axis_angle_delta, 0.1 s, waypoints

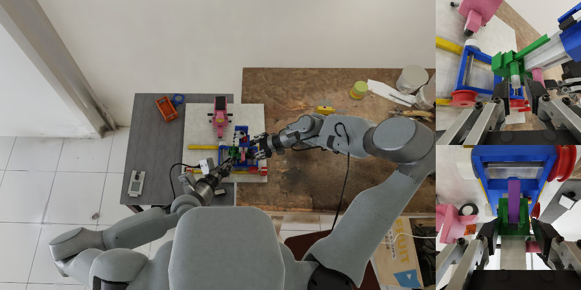R 461 -78 100, 1 71 -70, -100 2 1, 46. L 425 -31 119, 72 -50 -48, -2 -70 71, 19. Camera -7 4 1229, 40 2 -91, 1 -100 -1

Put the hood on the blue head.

right position: 0.2 -0.7 0.2; rotation: -0.71 -0.53 -0.46 0.5; gripper: 4.6
left position: -0.2 0.6 0.2; rotation: -0.53 0.80 -0.26 0.4; gripper: 2.0
